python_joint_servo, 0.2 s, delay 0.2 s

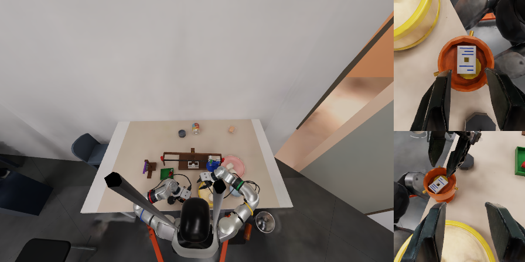R joints -90 -64 74 -6 64 15 65, 238 -7 165, -26 75 -61, 94 33 0, 38. L joints -50 67 -32 -43 -24 45 -79, 165 72 103, -22 -46 -86, -92 40 2, 32. Camera -71 -6 1077, 63 2 -78, 3 -100 0
right.servo_j([-1.575, -1.121, 1.288, -0.097, 1.118, 0.267, 1.131])
right.gripper.move(0.038)
left.servo_j([-0.865, 1.166, -0.559, -0.750, -0.413, 0.792, -1.383])
left.gripper.move(0.032)

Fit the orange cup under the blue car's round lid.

left.servo_j([-0.081, 1.431, 0.013, -0.725, -0.587, 0.369, -1.207])
left.gripper.move(0.044)
